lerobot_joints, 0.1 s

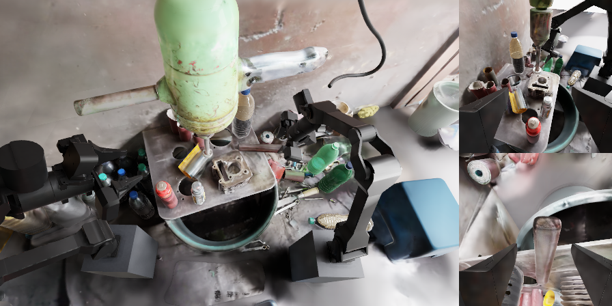R joints 15 113 79 -45 -21 106, 373 -196 44, 8 39 -92, -100 1 -8, 60. L joints -53 34 69 -60 0 -1, 115 213 345, 55 -72 -43, -79 -61 1, 72. Camera -126 1 835, 50 -1 -87, 2 -100 2
{"right_j1.pos": 14.6, "right_j2.pos": 113.1, "right_j3.pos": 79.0, "right_j4.pos": -45.2, "right_j5.pos": -21.3, "right_j6.pos": 106.3, "right_grip.pos": 70, "left_j1.pos": -52.6, "left_j2.pos": 34.0, "left_j3.pos": 68.6, "left_j4.pos": -59.7, "left_j5.pos": -0.1, "left_j6.pos": -0.5, "left_grip.pos": 84}

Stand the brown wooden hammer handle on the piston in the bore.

{"right_j1.pos": 15.3, "right_j2.pos": 114.4, "right_j3.pos": 78.1, "right_j4.pos": -42.7, "right_j5.pos": -21.1, "right_j6.pos": 107.1, "right_grip.pos": 70, "left_j1.pos": -52.6, "left_j2.pos": 34.0, "left_j3.pos": 68.6, "left_j4.pos": -59.7, "left_j5.pos": -0.1, "left_j6.pos": -0.5, "left_grip.pos": 84}
